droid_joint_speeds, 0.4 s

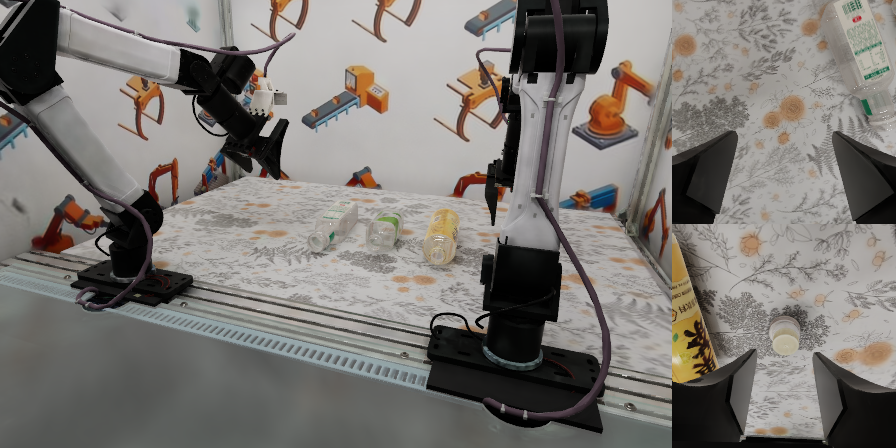R joints 2 101 75 -47 0 1, 356 -295 81, 28 1 -96, 3 -100 0, 52. L joints -19 62 47 -28 0 3, 285 207 154, 68 -25 -69, -34 -94 0, 89. Camera -505 -263 358, 88 34 -34, 36 -93 0

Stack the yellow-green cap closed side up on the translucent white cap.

[0.12, -1.31, -1.01, 0.61, -0.01, 0.00, 0.06, 0.00, 0.01, 0.01, 0.00, 0.00, 0.00, 0.06]
